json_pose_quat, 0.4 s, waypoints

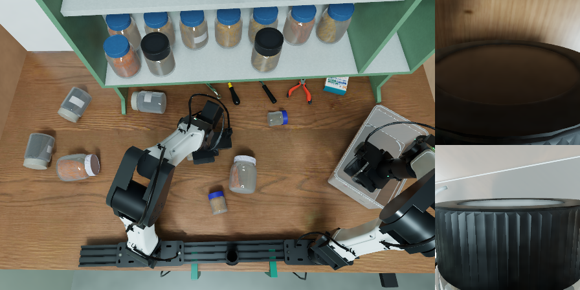R 245 -429 46, 20 19 -96, 69 -73 -1, 83. L 342 98 38, 19 3 -98, -97 -14 -19, 84. Camera 22 34 916, 35 1 -94, -1 -100 -2
{"right": {"position": [0.245, -0.429, 0.046], "rotation": [0.054, -0.921, -0.365, -0.128], "gripper": 0.083}, "left": {"position": [0.342, 0.098, 0.038], "rotation": [0.074, -0.752, 0.653, -0.060], "gripper": 0.084}}

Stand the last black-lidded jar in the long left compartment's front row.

{"right": {"position": [0.248, -0.434, 0.071], "rotation": [0.038, -0.921, -0.364, -0.133], "gripper": 0.068}, "left": {"position": [0.348, 0.095, 0.063], "rotation": [0.074, -0.753, 0.649, -0.079], "gripper": 0.069}}
